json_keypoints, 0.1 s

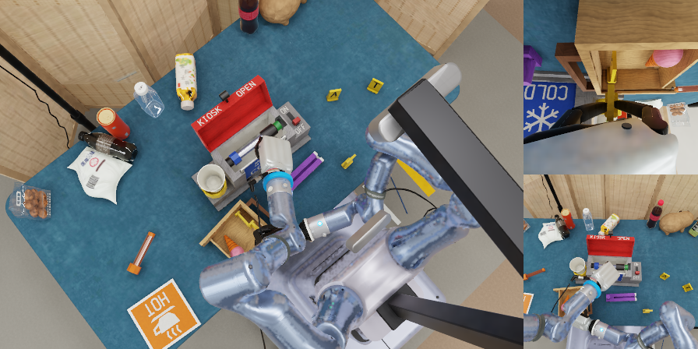R 278 129 106, 78 9 -62, -10 99 1, 6, tips -2 86 126, 1 117 132, -11 89 83, -29 88 80, -49 93 78. L 381 -13 211, 1 0 -100, 71 -71 0, 34, tips 8 67 134, 10 123 141, 16 85 84, 33 86 78, 51 92 73. Camera 204 194 1292, 16 -15 -98, -66 -75 1
{"right": {"points": [185.0, 118.9, 181.2, 279.6, 116.5, 106.3, 276.9, 142.4, 106.6], "thumb": [-2.0, 85.6, 126.4], "index": [0.6, 116.9, 132.1], "middle": [-11.3, 89.3, 82.7], "ring": [-29.5, 88.4, 79.5], "little": [-48.8, 93.4, 78.2]}, "left": {"points": [380.2, -13.5, 331.1, 400.1, -32.4, 211.3, 362.0, 5.5, 211.0], "thumb": [7.7, 67.0, 134.0], "index": [10.0, 123.0, 141.0], "middle": [15.6, 85.2, 84.1], "ring": [32.9, 86.2, 77.6], "little": [51.3, 92.5, 73.4]}}

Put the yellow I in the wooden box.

{"right": {"points": [176.1, 122.7, 146.5, 271.1, 124.2, 72.5, 268.8, 144.0, 72.7], "thumb": [-2.0, 85.5, 126.4], "index": [0.6, 116.6, 132.0]}, "left": {"points": [380.2, -13.5, 330.9, 402.4, -34.6, 211.0, 359.6, 8.0, 210.8], "thumb": [7.7, 67.1, 134.0], "index": [10.0, 122.8, 140.9], "ring": [33.0, 86.2, 77.7], "little": [51.2, 92.5, 73.3]}}
